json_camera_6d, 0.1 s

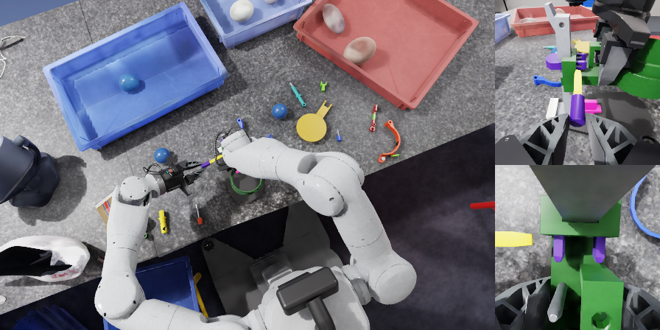R -38 -6 1160, -8 11 99, 87 -48 12, 44. L -163 8 1130, 75 -31 59, 51 83 -21, 15. Camera 1257, 0 -24 -97
{"right": {"position": [-0.038, -0.006, 1.160], "rotation": [-0.489, -0.870, 0.062, 0.869, -0.480, 0.124], "gripper": 0.044}, "left": {"position": [-0.163, 0.008, 1.130], "rotation": [0.424, -0.454, -0.784, 0.513, 0.834, -0.205], "gripper": 0.015}}

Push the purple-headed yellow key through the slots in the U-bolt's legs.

{"right": {"position": [-0.038, -0.006, 1.160], "rotation": [-0.489, -0.870, 0.062, 0.869, -0.480, 0.124], "gripper": 0.000}, "left": {"position": [-0.160, 0.008, 1.132], "rotation": [0.434, -0.448, -0.781, 0.494, 0.844, -0.209], "gripper": 0.000}}
